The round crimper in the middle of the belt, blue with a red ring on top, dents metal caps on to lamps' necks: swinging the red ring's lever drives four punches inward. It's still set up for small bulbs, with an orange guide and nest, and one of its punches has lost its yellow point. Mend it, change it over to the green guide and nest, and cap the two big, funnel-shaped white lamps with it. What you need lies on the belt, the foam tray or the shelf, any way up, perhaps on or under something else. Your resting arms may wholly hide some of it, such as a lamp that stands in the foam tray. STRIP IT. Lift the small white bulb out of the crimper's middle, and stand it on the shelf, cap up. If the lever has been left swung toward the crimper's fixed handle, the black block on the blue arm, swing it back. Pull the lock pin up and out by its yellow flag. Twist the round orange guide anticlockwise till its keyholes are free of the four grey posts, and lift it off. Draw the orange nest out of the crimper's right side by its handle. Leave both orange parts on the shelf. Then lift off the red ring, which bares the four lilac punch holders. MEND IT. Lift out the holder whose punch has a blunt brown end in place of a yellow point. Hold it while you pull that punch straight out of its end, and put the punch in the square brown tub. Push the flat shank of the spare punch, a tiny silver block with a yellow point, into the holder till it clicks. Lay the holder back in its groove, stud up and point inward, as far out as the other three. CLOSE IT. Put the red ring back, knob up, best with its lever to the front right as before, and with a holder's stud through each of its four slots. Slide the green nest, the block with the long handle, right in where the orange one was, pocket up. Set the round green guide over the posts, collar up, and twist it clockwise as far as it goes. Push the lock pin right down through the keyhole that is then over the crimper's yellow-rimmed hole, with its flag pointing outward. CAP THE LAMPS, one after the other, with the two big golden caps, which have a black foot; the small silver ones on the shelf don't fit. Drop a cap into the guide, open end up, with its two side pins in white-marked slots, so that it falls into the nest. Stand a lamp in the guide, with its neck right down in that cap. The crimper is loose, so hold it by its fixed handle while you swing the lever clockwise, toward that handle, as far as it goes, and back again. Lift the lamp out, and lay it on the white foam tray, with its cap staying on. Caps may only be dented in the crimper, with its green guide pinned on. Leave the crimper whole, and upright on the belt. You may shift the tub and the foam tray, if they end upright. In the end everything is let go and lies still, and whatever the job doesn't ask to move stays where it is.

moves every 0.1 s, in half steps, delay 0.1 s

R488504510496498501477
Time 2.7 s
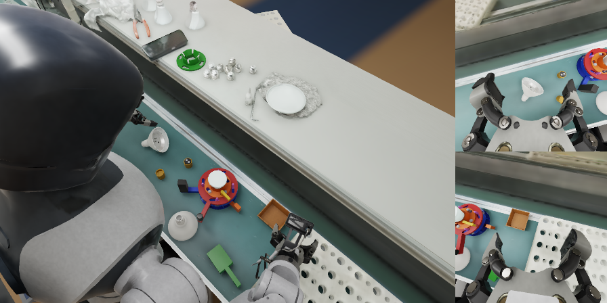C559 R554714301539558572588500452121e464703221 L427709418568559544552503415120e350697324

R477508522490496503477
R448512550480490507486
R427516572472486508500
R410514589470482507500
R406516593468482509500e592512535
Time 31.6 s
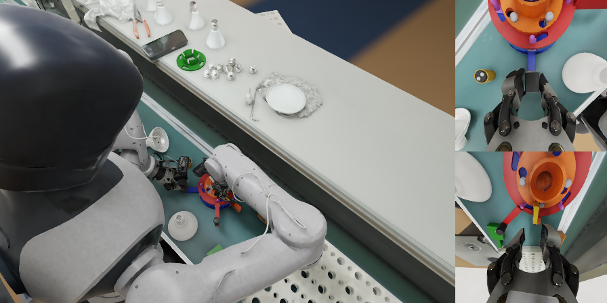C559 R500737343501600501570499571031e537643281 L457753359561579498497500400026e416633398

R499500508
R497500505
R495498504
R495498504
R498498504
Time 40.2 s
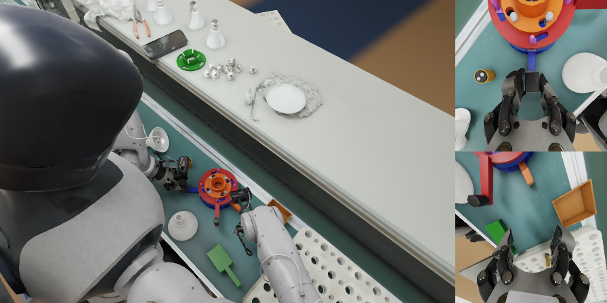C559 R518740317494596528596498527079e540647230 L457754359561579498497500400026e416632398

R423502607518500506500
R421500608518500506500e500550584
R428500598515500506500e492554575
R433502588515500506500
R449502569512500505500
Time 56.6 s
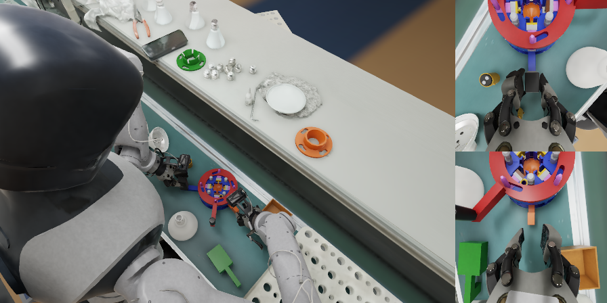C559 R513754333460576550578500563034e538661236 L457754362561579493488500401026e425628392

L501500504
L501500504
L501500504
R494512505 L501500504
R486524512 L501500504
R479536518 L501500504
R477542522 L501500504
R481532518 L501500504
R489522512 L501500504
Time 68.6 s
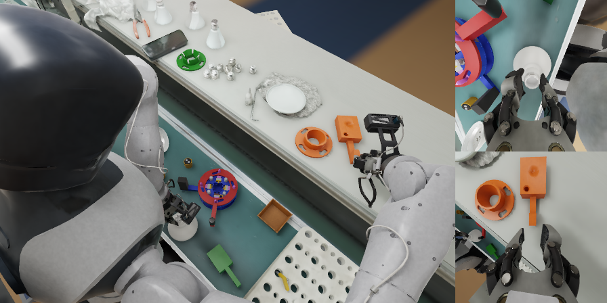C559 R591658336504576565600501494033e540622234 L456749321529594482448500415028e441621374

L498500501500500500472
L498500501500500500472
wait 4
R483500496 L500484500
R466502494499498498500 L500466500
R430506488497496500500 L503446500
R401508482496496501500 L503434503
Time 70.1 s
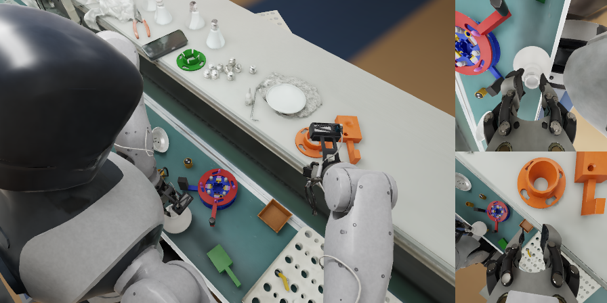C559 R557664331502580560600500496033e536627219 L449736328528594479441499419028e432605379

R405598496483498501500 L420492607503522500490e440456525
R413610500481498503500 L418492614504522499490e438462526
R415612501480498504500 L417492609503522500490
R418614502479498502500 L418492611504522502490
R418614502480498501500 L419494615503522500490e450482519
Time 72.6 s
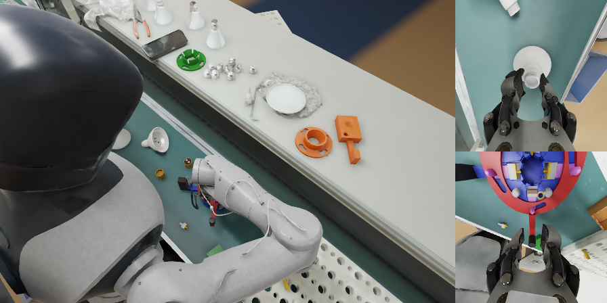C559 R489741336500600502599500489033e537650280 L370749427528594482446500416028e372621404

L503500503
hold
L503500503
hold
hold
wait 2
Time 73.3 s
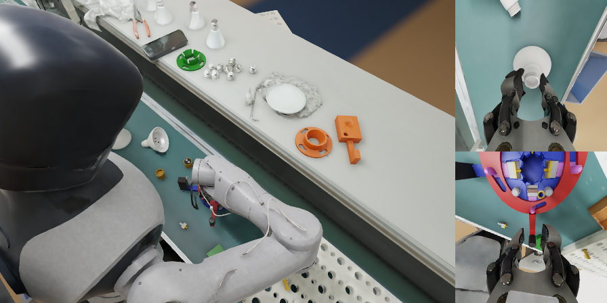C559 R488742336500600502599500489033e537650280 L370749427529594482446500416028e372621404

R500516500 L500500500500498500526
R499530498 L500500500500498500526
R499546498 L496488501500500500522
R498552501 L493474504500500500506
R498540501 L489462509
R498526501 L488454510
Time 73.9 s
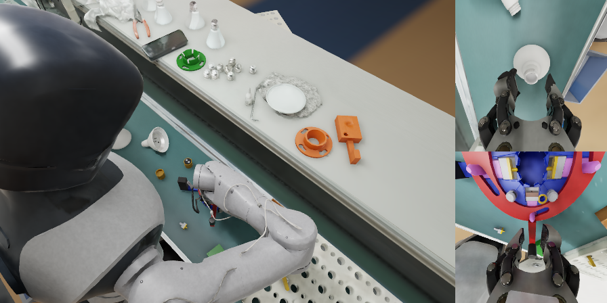C559 R488751336500600501599500489033e535655281 L369746428529594482447500415053e371619403

R500512503500500500467 L491464508
R500504503500500500467 L494478505
R500500503500500500480 L498490501
R500500503500500500486 L500496500
R500500503500500500486
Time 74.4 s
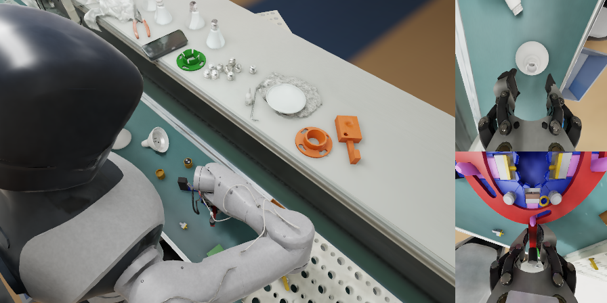C559 R488753336500600501599500489016e535656281 L367740429529594482447500415053e371615402

R500500503500500500486
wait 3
R500488500
R500476500
R501460502
R503452503
R501462504
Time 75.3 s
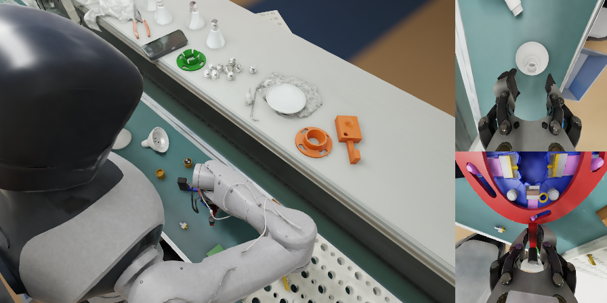C559 R488748335500600500599500489016e535654281 L367740429529594482447500415053e372614402

R502474506
R503486503
R503492503
R501496502
hold
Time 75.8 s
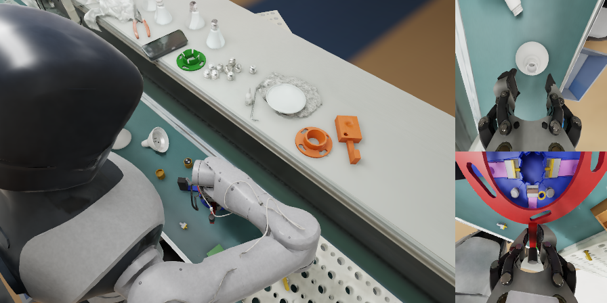C559 R488744336500600501599500489016e536651281 L367740429529594482447500415053e372614402

hold
hold
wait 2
R500496500 L514496491500498500472
R500494500 L527492482500498503472
R503494497 L556482461501496504483
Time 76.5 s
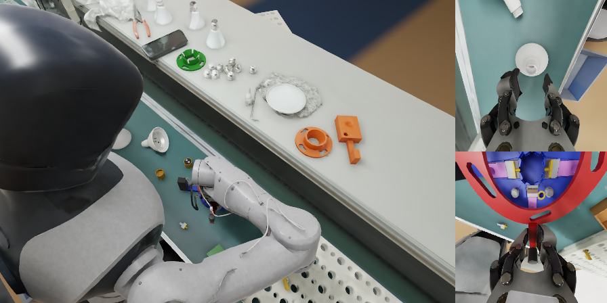C559 R488743336500600501599500489016e537651280 L369739428528594482448500415036e373612401

R506494495 L579474444502492506500
R529484473500506500490 L598472430502490506500
R552474450500510500490 L603472426502492506500e523432468
R578470429500516500490 L607478422501492504500e514444470
R589470417500516500490 L614482424503492503500
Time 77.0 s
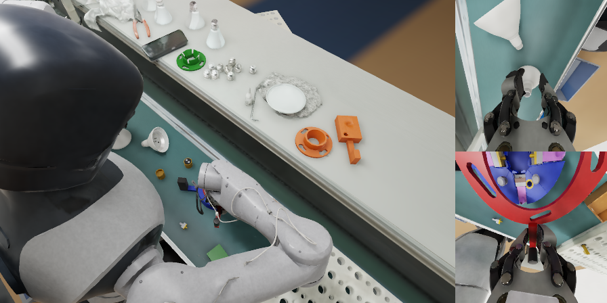C559 R495739329500600501599500485016e540647271 L389734412523596487455499411027e382598396

R595480412500518500490 L612490421502492506500
R595488412500518500490 L608494420501492507500
R597494410499518498490 L608498420501494507500e519494494
R597498410499520498490e477504365 L608500420502494506500e517506501
R596500409500520500490e467512368 L612498416500492503500
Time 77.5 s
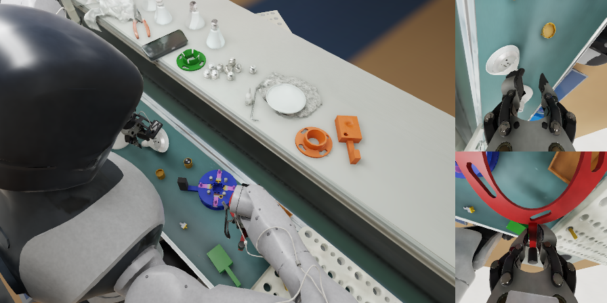C559 R519735307501600501596500472016e542641239 L416732394517598492464499407027e390592392

R593502406500520503490 L608500414500494506500
R595506404498520501490 L606500415501494507500
R599506409499520498490 L605502414501494507500e562532502
R594520410499520498490 L608502417501494507500e564540504
R594530410499520498490 L609502416500492506500
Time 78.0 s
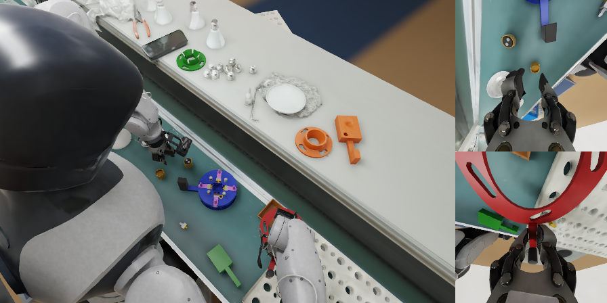C559 R542736285500600501591500459016e533642214 L443732375511599496473499404027e405597391

R585548415499520498490 L609508418500494506500
R575562421499520498490 L606514418501494507500
R554562436498514501490 L605526419502492506500
R541556450497510503490 L603534418501492507500e585574465
R522548471497506500490 L588538428500492506500e572576465
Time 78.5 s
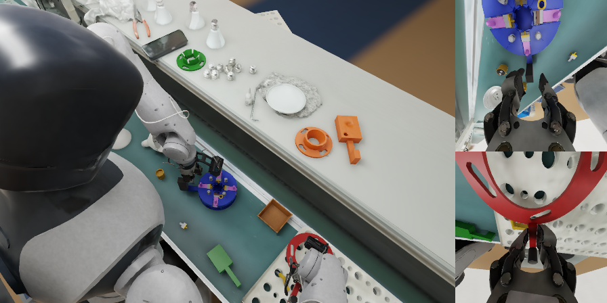C559 R561748268501600501584500446016e529643208 L470736355504600499482500402027e427608384

R510542484 L581540434498492504500
R499534493 L562534450500494506500
R499526496 L552526459501494504500
R497516497 L533518474
R499508496 L520512480
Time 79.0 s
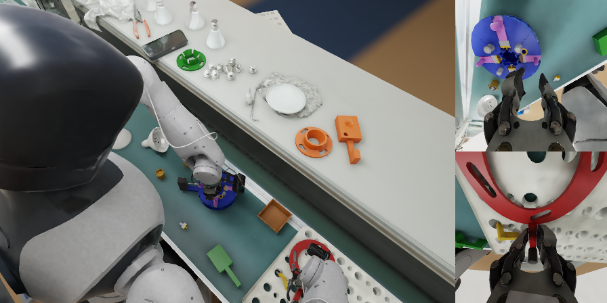C559 R563756265501600501583499444016e531644211 L487743343500600500487500401027e441622375

R500504497 L508506491
L502502496
hold
R499502498
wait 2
R499502498498500501520 L499516498
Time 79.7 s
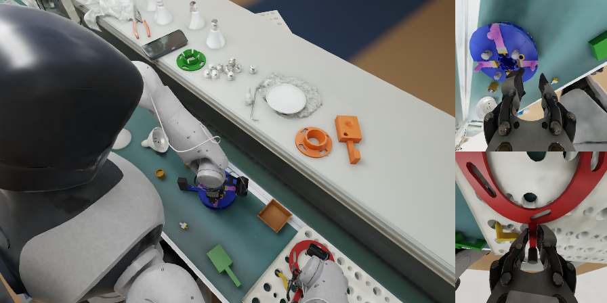C559 R563756265501600500583499444016e532644211 L489744341500600500488500401027e443624373

R499502498500500500520 L500532497498498501500
R499486498500500500515 L499546498
R499474498 L500552500
R504458505 L497542500
R504450505 L497528500
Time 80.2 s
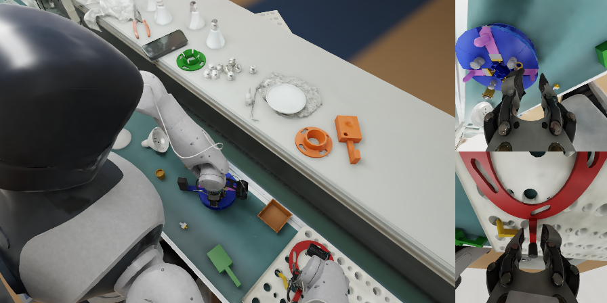C559 R562753264500600499583499444033e531644210 L489753341500600500489499401027e444630372

R504460505 L500512500500500500473
R504474505 L500504500500500500473
R501488502 L500502500502500499486
R501494502 L500502500502500499491e504494492
L499500498500500500491
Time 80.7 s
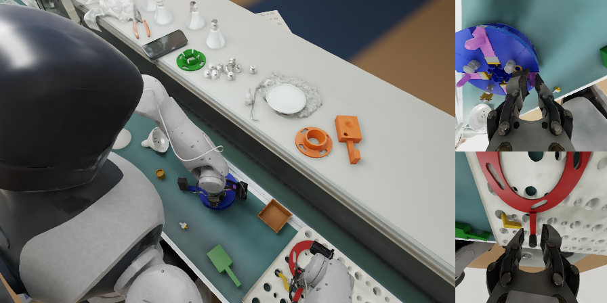C559 R563747265501600500583499444033e528643207 L489756341500600500489500401009e445633371

L499500498500500500491
hold
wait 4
R491496511504492502507 L500484500
R478490521508486504507 L500466500
R457478542515474508500 L504454502
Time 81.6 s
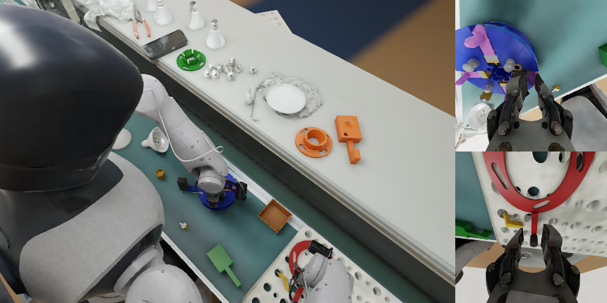C559 R561746266500600502585501448038e528643206 L488754340499600500489499401009e445631371

R440468559522462510500 L505454503502502499491
R432462568525456511500 L503466503502508496491
R430462569525456511500 L501478502502514493491
R430462569525456511500 L499480498504530483491
R429462568526456512500 L499476496506542476491
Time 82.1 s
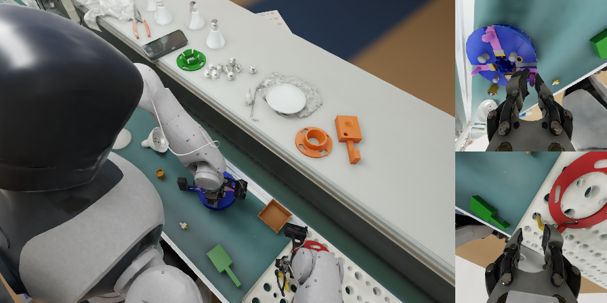C559 R545737281486597519597517483040e526642205 L488746340504600500480501402009e443623372

R429462571524456513500 L492474496508546478491
R429462571523456512500 L493474498508546478491
R427462572525454511500 L492474499508546478491e480470517
R426462570526454512500 L492474499508546478491e477474519
R427462569526454512500 L494474492506546476491
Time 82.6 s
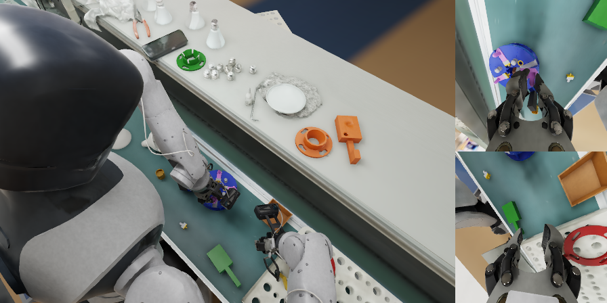C559 R526727299465589530592527529040e530642210 L487740338526597500442515420009e440614373

R427464569523454512500 L493474495506546476491
R427464569523454512500e531520558 L492474499506546476491
R427464569525454511500e529526562 L491474502509546477491
R426470565522458513500 L490476501509546477491e484478506
R430472559520460512500 L490476498508546478491e484482509
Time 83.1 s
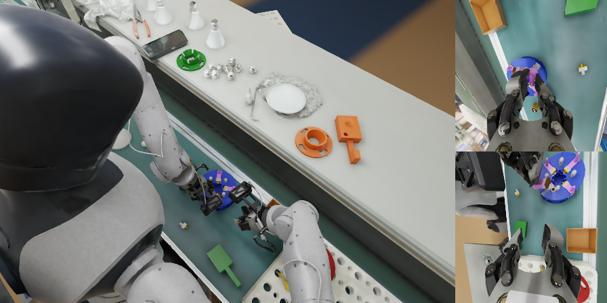C559 R507717316443577529568524569040e538645223 L485734335545589489419535453009e437606373

R445476552519466510500 L492476496506544476491
R454482542513472510500 L493476498508544475491
R471490527508484506500 L490478501508546478491
R481494518505490503500 L492476499509546479491
R491498508 L494478502509542479491e491488502
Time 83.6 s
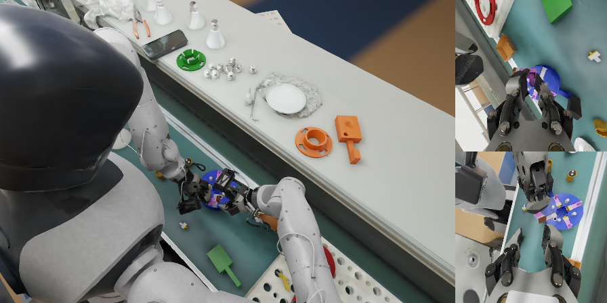C559 R496712327431569524548518586040e542647236 L483728333555579471417555492009e435602372

R495500504 L493480501508542478491e489494509
L496482501506532482491
L497488503505524488491
L501490504504518492491
L502494506503510495491
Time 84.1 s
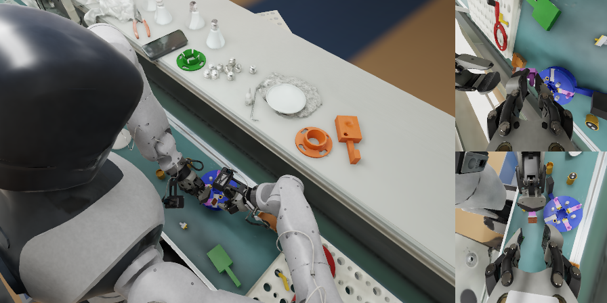C559 R495712327431568523546518587040e542647237 L481723331555572457428567520009e434600371

L504494505502504496491e492500509
L503498503e493502511
L504498502
hold
L503498503
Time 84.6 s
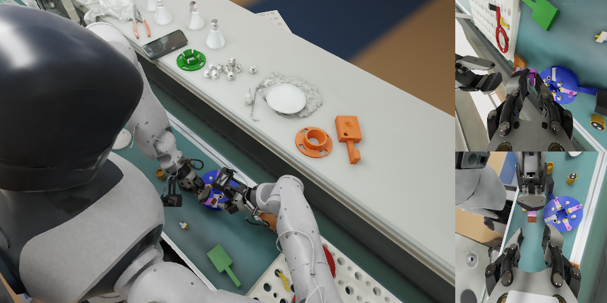C559 R495712327431568523546518587040e542648237 L481723332555571456430568523009e434599372

L503498503
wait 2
R491510502497500500500
R480522504495502497500
R470532505
R461534504
R469526503
R477518501
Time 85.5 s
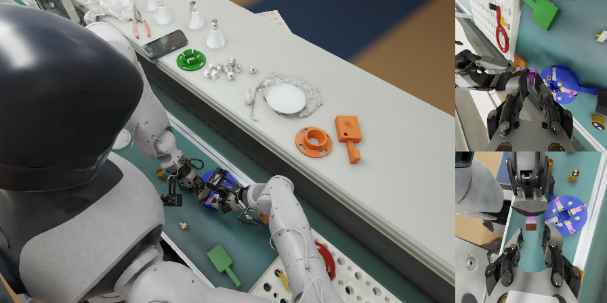C559 R490718329432570523548519586040e542650240 L482723332555571456430568523009e434599372

R489508499498498501460
R495504497498498501460
R500502497500500500474
R502502499500500500479
R502502499499500498479
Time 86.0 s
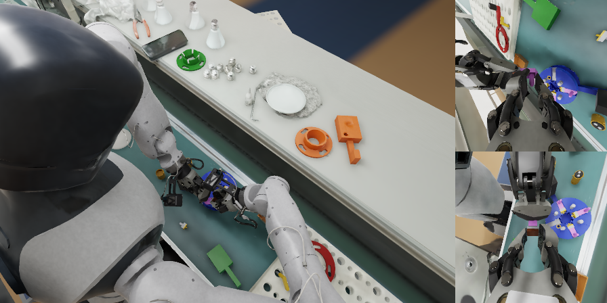C559 R487719330431569522547520586022e542651242 L482723332555571456430568523009e434599372

R502502499499500498479
hold
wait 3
R507494496
R513488494
R520482493
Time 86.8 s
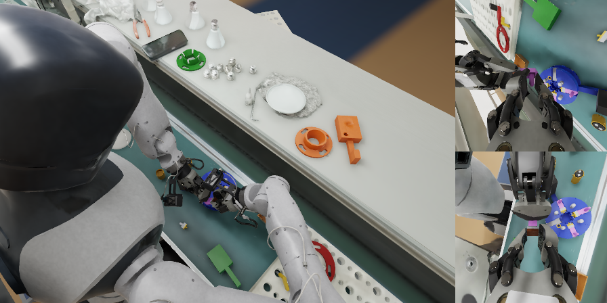C559 R488718329431570521547520586022e542650241 L483722331556570455431569522009e434599372

R523478493 L495506504
R523478496 L490510506
R524480498 L485514510502498506491
R518486500 L482514510502498506491
R505492503 L494504500
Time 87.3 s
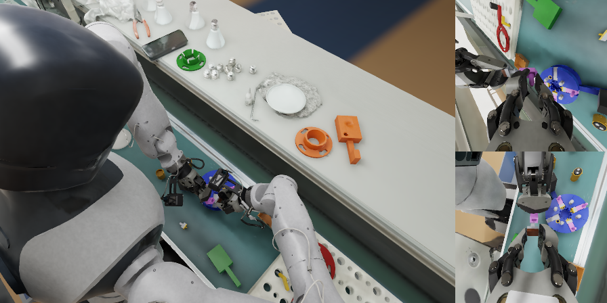C559 R493715327432570521547520586022e542648239 L482722332556571456431569523010e434599372

R498494504 L497502497
R498494504
R498494504
R498494504
R500496503
hold
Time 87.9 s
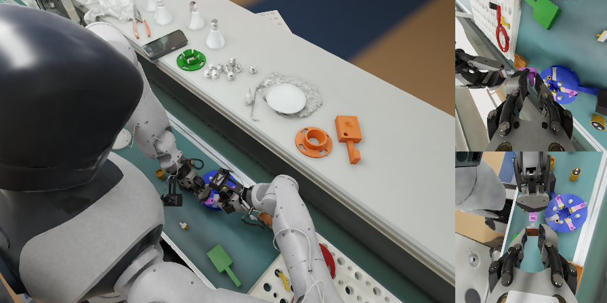C559 R493714328432570521547520586022e542648239 L482723332555571456430568522009e434600372

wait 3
R514508501497506497490
R530518501496510493490
R565542500491524484490
R592560501485534476490
R607572496482540473490
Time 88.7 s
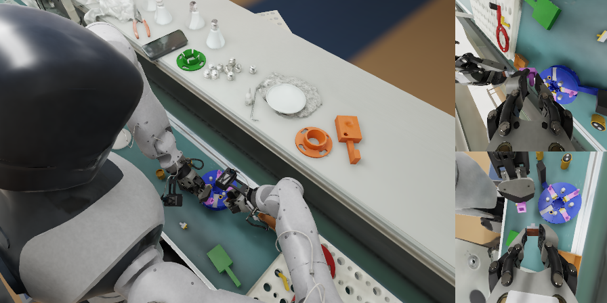C559 R502720329441576526559519578022e542648237 L482723332555571456431568522009e434600372

R611574498482540473490
R611574495482540473490
R610574496482540473490
R597568497482536476490
R588564496483534477490e500528521
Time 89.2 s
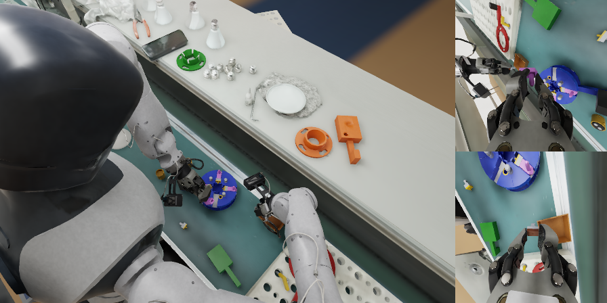C559 R532738329473592530587509548022e542649238 L482723332555571456431568522009e434600372

R568552497487526482490e497528518
R550544497491520486490
R533528499494514492490
R520518499496508495490
R509512498
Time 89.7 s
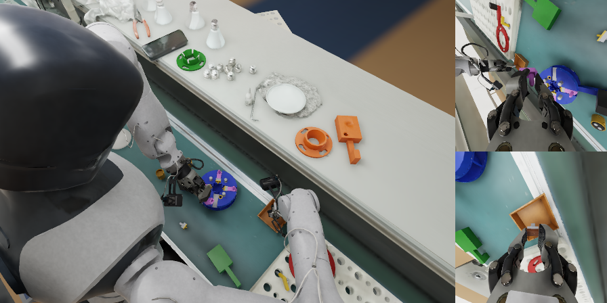C559 R547748329492596526596500529022e542654242 L482723332555571456431568522009e434600372

R500508497
R499504496
R500504497
R499504496
hold
hold
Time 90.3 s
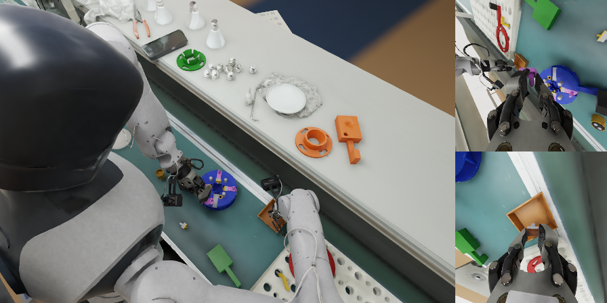C559 R548749329493596525596500528022e542654243 L482723332555571456431568522009e434600372

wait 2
R500510500
R503520500
R503534500
R500542500
R497542500
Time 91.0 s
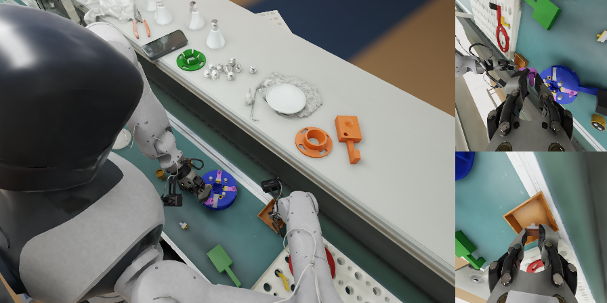C559 R548753329493596526596499528022e541656244 L482723332555571456431568522009e434600372

R499540498
R499528498
R499518498
R498508501
hold
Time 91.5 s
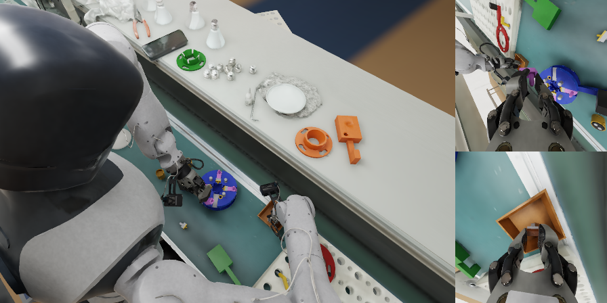C559 R548760329493596525596500528022e541659246 L482723332555571456431568522009e434600372

hold
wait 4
R501500502499500498515 L492498509
R501500502499500498515 L484494519
R500500500500500500513 L463488547
L449482567
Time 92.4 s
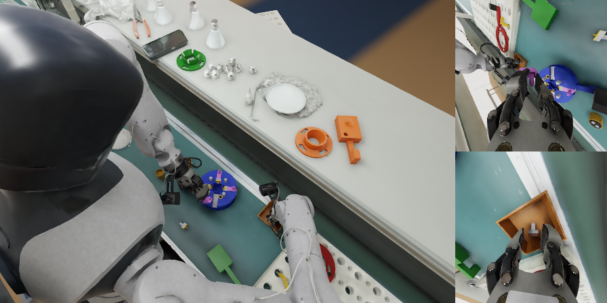C559 R547761329493597525596500529034e541659247 L479722334555570455431569522009e431599374

R502482499 L438482581
R502464499 L433480585e431474542
R500452503 L439482580e427478543
R495452504 L452482570
R490466503500498500500 L461484554
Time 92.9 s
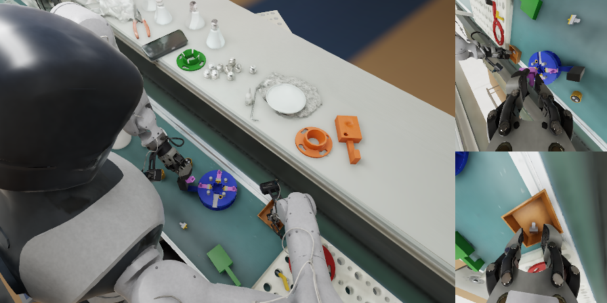C559 R547755328493597524596500528036e541656245 L463717352555570455431568523009e419593382

R484480503500496500500 L468488546
R441492498497486497500 L479492531e462492517
R400500493496478495500 L488494523e465496517
R368504489496470498500e494522500 L499494511
R361508487493470498500e494530508 L501498507
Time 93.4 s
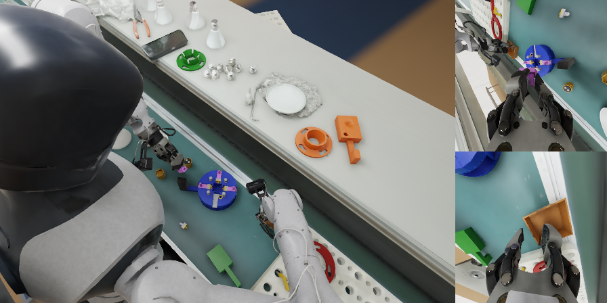C559 R534752328493597521592498539036e541656244 L457715359555571455430568522009e411591385

R353508490494470500500
R352506492494468500500
R353508488493468498500
R353508488495468497500
R353508488494468500500e475552560
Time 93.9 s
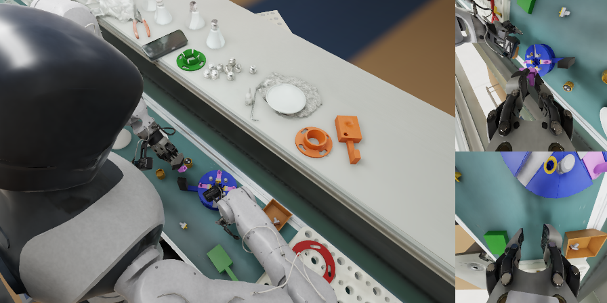C559 R500754324493599514579497561036e539663252 L457715360555571456431568522009e410591385

R352506486494466500500e467556570 Le488500505
R360504490494470500500 Le487500506
R372504491494472500500
R400504493497478500500
R418504493497482500500
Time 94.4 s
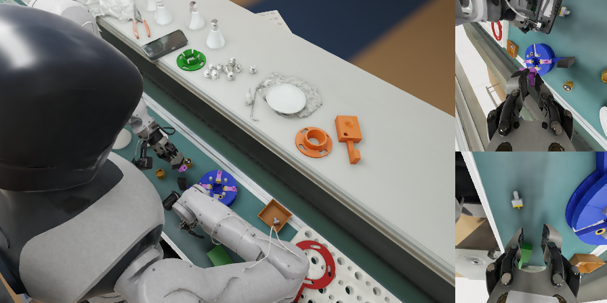C559 R468755322493600507561499579036e532673269 L457715360555571456430568522009e409591386

R446502495497488500500
R465500498500492500500e489488543
R486502499e499482530
hold
hold
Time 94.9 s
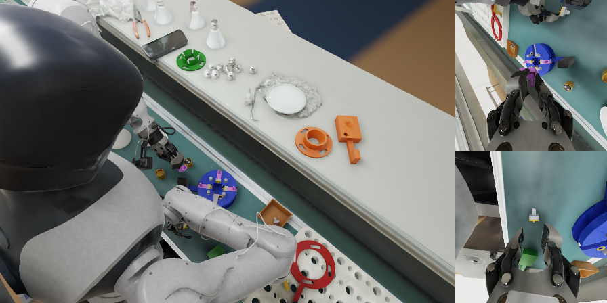C559 R458756320493600505555500584036e528675278 L457715360555571456431568522009e409591386

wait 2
R500514503
R500530506
R497544503
R494550500e486510512
R495540497e489506512
